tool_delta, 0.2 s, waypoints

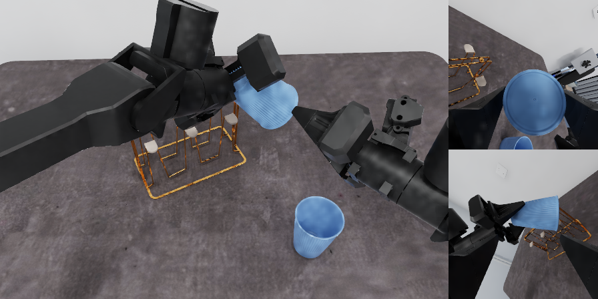R 118 336 333, -68 8 73, 46 82 34, 86. L 33 337 429, 55 46 70, 73 -66 -14, 63. Camera 623, 0 76 66, 100 0 0

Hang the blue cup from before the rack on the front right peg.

R497503495498500483501 L501496511514497520481
